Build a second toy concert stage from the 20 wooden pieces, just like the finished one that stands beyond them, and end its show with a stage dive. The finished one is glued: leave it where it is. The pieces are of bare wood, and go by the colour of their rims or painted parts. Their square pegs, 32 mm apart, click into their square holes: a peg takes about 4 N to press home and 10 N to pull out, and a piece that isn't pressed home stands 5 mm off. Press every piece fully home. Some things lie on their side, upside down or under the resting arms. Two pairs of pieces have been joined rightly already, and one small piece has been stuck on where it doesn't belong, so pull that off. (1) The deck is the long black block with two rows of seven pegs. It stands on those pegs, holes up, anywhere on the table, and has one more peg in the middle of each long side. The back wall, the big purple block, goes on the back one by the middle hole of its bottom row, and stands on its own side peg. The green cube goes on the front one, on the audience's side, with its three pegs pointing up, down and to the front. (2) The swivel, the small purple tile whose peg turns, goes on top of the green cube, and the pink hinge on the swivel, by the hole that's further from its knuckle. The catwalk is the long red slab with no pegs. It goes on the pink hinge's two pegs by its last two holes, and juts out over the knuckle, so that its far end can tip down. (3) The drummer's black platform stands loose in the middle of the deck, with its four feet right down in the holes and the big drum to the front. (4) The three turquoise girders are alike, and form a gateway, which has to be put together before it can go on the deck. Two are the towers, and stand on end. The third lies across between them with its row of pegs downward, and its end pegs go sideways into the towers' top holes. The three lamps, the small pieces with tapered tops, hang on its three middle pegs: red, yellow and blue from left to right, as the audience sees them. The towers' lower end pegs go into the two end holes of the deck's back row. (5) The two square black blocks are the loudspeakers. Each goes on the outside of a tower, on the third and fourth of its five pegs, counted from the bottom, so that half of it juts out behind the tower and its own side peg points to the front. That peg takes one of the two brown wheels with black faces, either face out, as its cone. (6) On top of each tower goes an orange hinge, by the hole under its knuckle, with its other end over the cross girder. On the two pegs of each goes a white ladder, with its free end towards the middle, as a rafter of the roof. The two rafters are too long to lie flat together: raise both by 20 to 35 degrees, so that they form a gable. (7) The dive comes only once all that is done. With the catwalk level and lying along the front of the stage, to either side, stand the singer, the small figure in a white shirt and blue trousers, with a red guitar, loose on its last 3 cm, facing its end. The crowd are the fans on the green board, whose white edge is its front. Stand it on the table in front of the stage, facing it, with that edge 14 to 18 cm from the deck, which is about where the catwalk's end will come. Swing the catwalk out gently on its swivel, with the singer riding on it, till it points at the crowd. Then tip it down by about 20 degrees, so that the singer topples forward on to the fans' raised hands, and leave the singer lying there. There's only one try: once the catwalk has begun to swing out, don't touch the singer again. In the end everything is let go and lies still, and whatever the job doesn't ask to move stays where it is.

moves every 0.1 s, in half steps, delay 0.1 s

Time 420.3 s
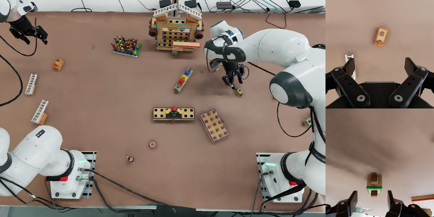C571 R598749370543571444578502563056e602629321 L334712411501600493600499498087e349606303

hold
hold
hold
hold
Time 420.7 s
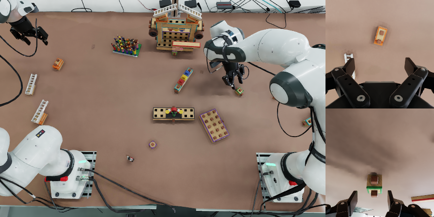C571 R598749370543571444578502563056e602629321 L334712410501600492600499498087e349606303

hold
R510512492
R518524482
R526534472
R532542466
R530536466
R528528472
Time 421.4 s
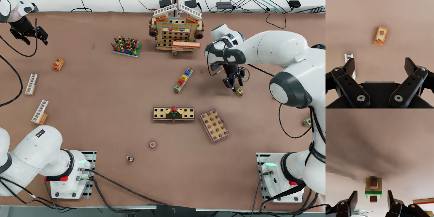C571 R600754368544570444578502563056e602629321 L334712411500600492600500498087e349606303

R520516480
R514506488
R510502492
R508500492
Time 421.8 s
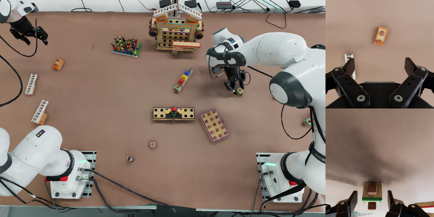C571 R602756365544570444578502563056e602629321 L334712411500600493600500498087e349606303

R508500492
R508500492
R508498492
R506494494
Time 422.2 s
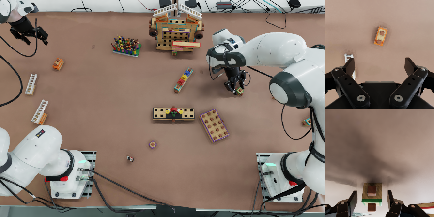C571 R603757365544570444578502563056e602629321 L334712411500600493600500498087e349606303

R504492496
R502490498
R502490500
R502494500
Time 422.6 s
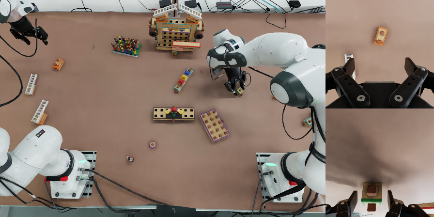C571 R603757364543571444578502562056e602628321 L334712411500600493600500498087e349606303

hold
hold
R502502502
hold
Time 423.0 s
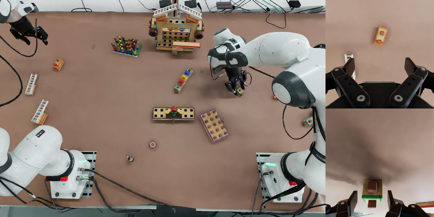C571 R603756364543571444578502563056e602627320 L334712411500600493600500498087e349606303

hold
hold
R500502502500498498460
R498502502500498498460
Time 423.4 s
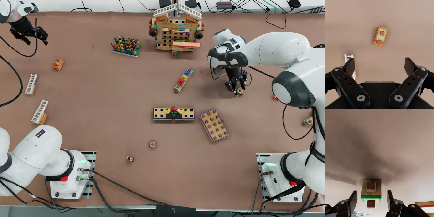C571 R604756364544571444578501563055e602627320 L334712411500600493600500498087e349606303

R498502500500500500460
R496502500500500500462
R496504500500500500469
R496504500500500500469
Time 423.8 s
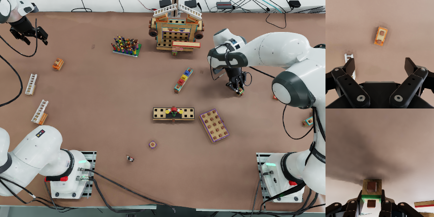C571 R604756365544571445577501563032e602627320 L334712411500600493600500498087e349606303

R496504500500500500469
R496504500
R496504500
R498504500
R498504500
R498504500
R498504500
R498504500
R498504500
R498504500
R498504500
R498504500
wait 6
R498480500
R498456500
R500412500
R506370502
R514328502
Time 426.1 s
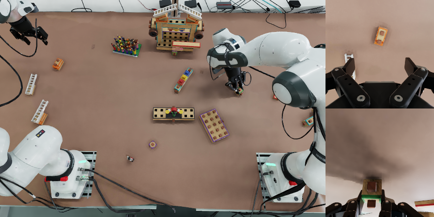C571 R602752365544571445577501563032e604624318 L334712411500600493600500498087e349606303

R520306502
R526306500
R530316498
R548354502
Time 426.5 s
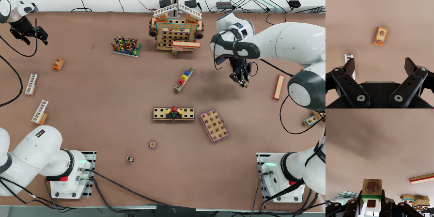C571 R602727366544571445577501563032e608615313 L334712411500600493600500498087e349606303

R566386507
R572424509
R574448507
R558464500494498500490
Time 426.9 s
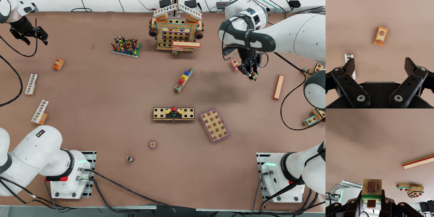C571 R607716368544572446578500562032e613610309 L334712411500600493600500498087e349606303

R542472494494498500490
R528472490494496500490
R524472488494496500490
R524474490494496500490
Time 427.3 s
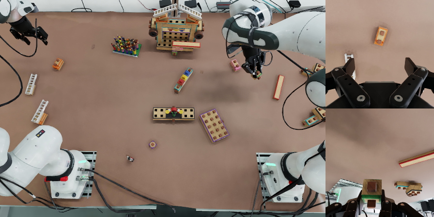C571 R610715369543572445579500562032e614610310 L334712411500600493600500498087e349606303

R524474490496496500490
R520476492
R514480494
R506486494
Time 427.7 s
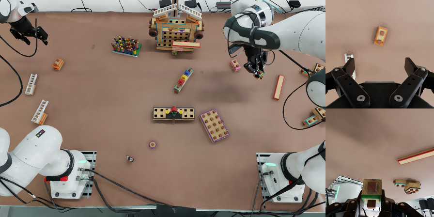C571 R613713368544570444578501563032e615609309 L334712411500600493600500498087e349606303

R502494494
R500500494
R498504496
R500506500
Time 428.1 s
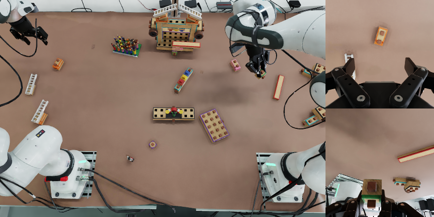C571 R613711367544570444578501563032e615608308 L334712411500600493600500498087e349606303

R500504504
R500504506
R500504506
R498504506
R498502504
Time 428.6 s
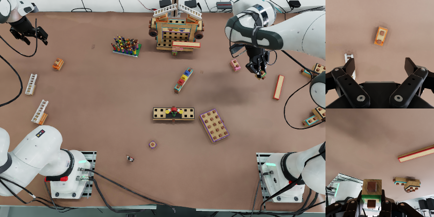C571 R614711367544570444578501563032e615608308 L334712411500600493600500498087e349606303

R498502504
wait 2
L506500502e502500502
L520502506500500502500e508498504
L542504510e518498508
L570506515500500506500e528496512
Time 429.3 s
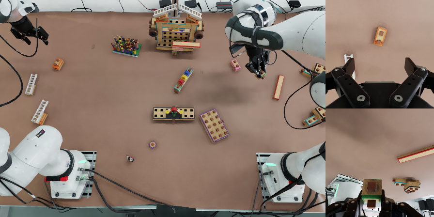C571 R614712367544571445578501563032e615608308 L336713411500600492600500497087e351606304

L598508517500498508500e540494516
L624508515500498510500e552490516
L644510509500498512500e564488515
L660510501502498514500e576484511
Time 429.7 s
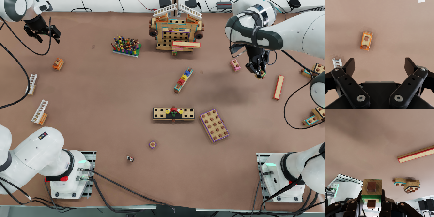C571 R614712367544571445578501563032e615608308 L351714415498600492600501496087e355606307

L672508491504498516500e584480505
L684506481506498518500e592478497
L694504468508498518500e596476489
L702502456510498518500e598476481
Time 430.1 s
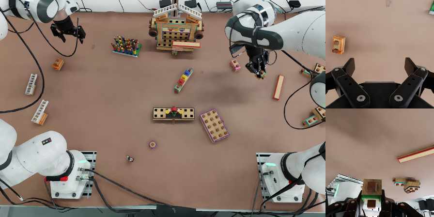C571 R614712367544571445578501563032e615608308 L381716416493600494600507495087e367605310

L706500442512498516500e598476471
L709500428514496514500e596476463
L707498412516496514500e592476453
L705496398518496510500e588476445
